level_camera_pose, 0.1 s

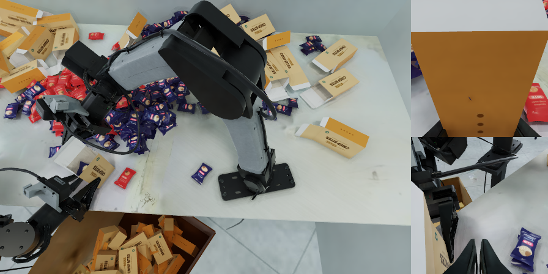R -317 470 213, -65 42 -63, -69 0 72, 6. L -294 554 149, 47 23 85, 87 2 -49, 40. Camera 599, 0 90 43, 100 0 0
R421618303435542437431500572006 L427638287547523585587502451040

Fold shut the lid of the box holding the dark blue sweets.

R426610300436552443433499574005 L427638287547523585587502451038
